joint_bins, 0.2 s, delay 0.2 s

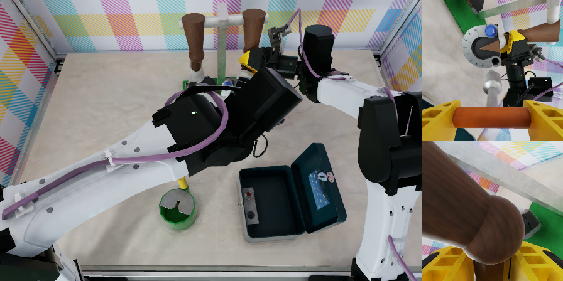R joints 9 128 91 19 -62 47, 531 -79 175, 31 94 -14, 40 -26 -88, 29. L joints -60 105 105 -48 -34 -114, 316 -62 270, 76 -21 -62, 56 -29 78, 64. Camera 1 -3 701, 49 2 -87, 0 -100 -2

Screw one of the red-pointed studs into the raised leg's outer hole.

128 128 128 128 128 128 0 128 129 128 129 127 129 142
